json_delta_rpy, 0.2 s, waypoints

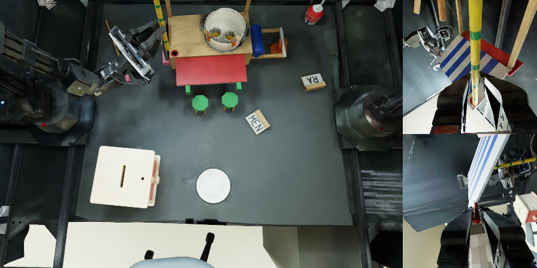R 201 -125 368, -7 100 0, -18 -1 -98, 7. L 159 140 245, 61 -75 25, 78 63 -1, 11. Camera -239 26 818, 22 1 -97, 2 -100 -1

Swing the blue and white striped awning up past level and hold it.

{"right": {"rotation": {"roll": 0.1, "pitch": 0.0, "yaw": 0.0}, "grip": 0.00}, "left": {"position": {"x": -1.1, "y": -16.7, "z": 3.7}, "rotation": {"roll": -0.3, "pitch": -0.5, "yaw": -0.6}, "grip": 0.00}}
